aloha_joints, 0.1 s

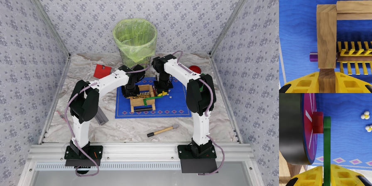R joints 25 121 101 -80 -6 19, 319 -132 93, -20 1 -98, 10 -99 -3, 8. L joints -40 117 94 -63 -3 -45, 317 54 76, 7 1 -100, 10 -99 0, 16. Camera -112 -2 853, 50 0 -87, 0 -100 -1
[-0.693, 2.050, 1.637, -1.104, -0.046, -0.790, 0.17, 0.443, 2.105, 1.757, -1.402, -0.101, 0.331, 0.08]

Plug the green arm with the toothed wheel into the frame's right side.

[-0.693, 2.050, 1.637, -1.104, -0.046, -0.790, 0.00, 0.449, 2.112, 1.776, -1.414, -0.098, 0.331, 0.00]
